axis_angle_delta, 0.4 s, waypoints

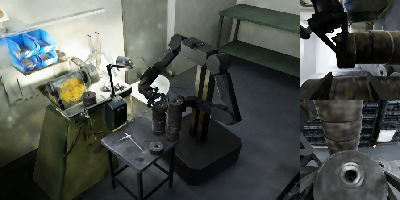R 333 27 234, -12 93 -34, 99 13 0, 97. L 249 58 219, 96 -26 -1, -1 1 -100, 59. Camera 1242 1261 1332, -45 -69 -56, -83 55 0

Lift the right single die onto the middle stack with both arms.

right position: 2.3 -0.2 1.3; rotation: 0.60 -0.57 -0.56 2.0; gripper: 7.5
left position: -2.4 0.4 0.3; rotation: -0.70 -0.25 -0.67 1.0; gripper: 6.0
